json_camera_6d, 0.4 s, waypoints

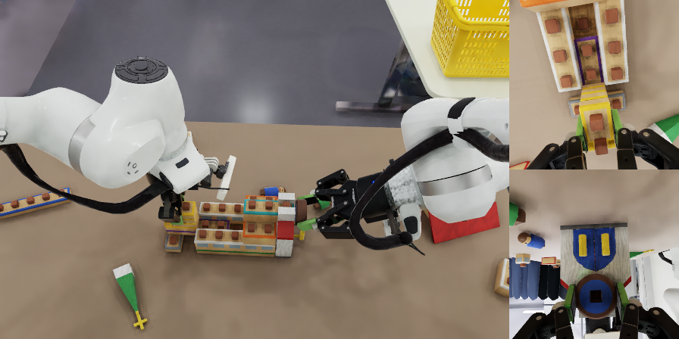R 95 84 806, -87 27 41, -5 78 -62, 51. L -150 81 824, 0 62 78, -4 78 -62, 32. Camera 778, 0 -62 -78
{"right": {"position": [0.095, 0.084, 0.806], "rotation": [0.493, 0.560, 0.666, -0.051, 0.782, -0.621], "gripper": 0.051}, "left": {"position": [-0.150, 0.081, 0.824], "rotation": [0.999, 0.033, -0.025, -0.041, 0.784, -0.620], "gripper": 0.032}}

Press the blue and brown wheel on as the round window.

{"right": {"position": [0.079, 0.083, 0.806], "rotation": [0.492, 0.561, 0.666, -0.050, 0.782, -0.621], "gripper": 0.012}, "left": {"position": [-0.149, 0.082, 0.823], "rotation": [0.999, 0.033, -0.026, -0.042, 0.784, -0.619], "gripper": 0.000}}
